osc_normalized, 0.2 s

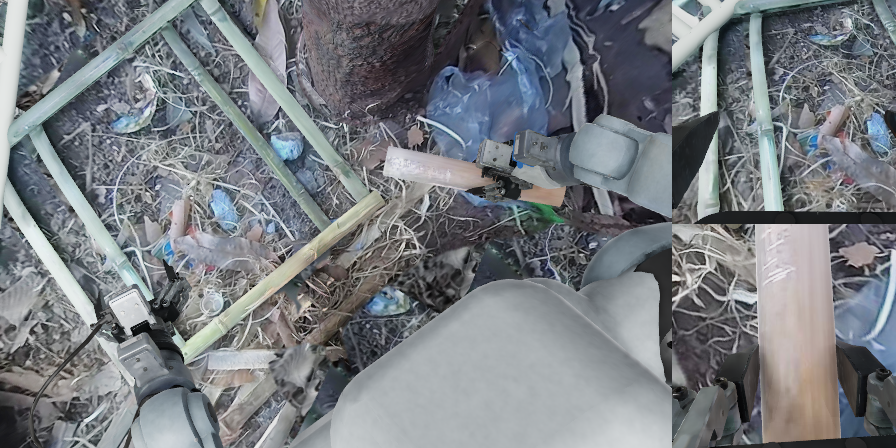R 244 -327 71, 35 34 -87, 70 -72 0, 45. L 406 206 217, 78 -12 -62, -14 -99 2, 101. Camera 115 47 1452, 14 -10 -98, -59 -81 0

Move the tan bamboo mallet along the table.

[-0.017, 0.179, 0.002, 0.004, 0.000, 0.133, 1.00, 0.000, 0.000, 0.000, 0.000, 0.000, 0.000, -1.00]
